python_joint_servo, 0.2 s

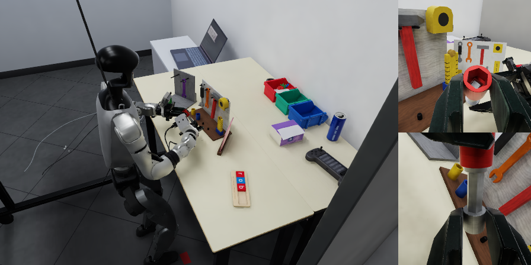R joints -23 -16 22 3 -15 -11 35, 310 38 76, 46 87 -18, 76 -28 59, 19. L joints 0 42 -25 -25 -37 -8 -3, 284 67 122, 79 -61 8, -62 -79 5, 22. Camera -80 -961 913, 30 71 -64, 92 -39 0
right.servo_j([-0.395, -0.279, 0.382, 0.053, -0.264, -0.184, 0.618])
right.gripper.move(0.019)
left.servo_j([-0.002, 0.733, -0.443, -0.439, -0.639, -0.137, -0.046])
left.gripper.move(0.022)

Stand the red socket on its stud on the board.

right.servo_j([-0.398, -0.278, 0.381, 0.054, -0.264, -0.188, 0.623])
right.gripper.move(0.000)
left.servo_j([0.021, 0.776, -0.421, -0.515, -0.652, -0.095, -0.009])
left.gripper.move(0.000)
